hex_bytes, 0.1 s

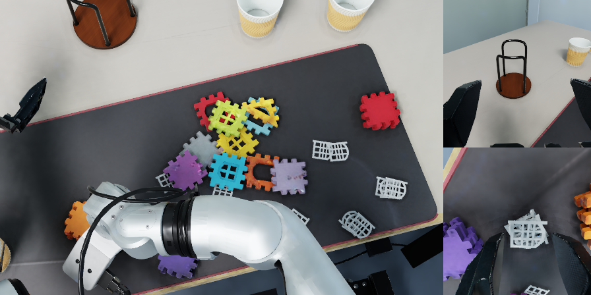R -128 905 175, 0 100 -1, -80 1 60, 41. L -266 744 358, 46 15 87, 88 0 -47, 82. Camera 929, 0 95 32, 100 0 0

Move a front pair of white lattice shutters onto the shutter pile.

8008008007FE7FD80C7FB800800800800800800000
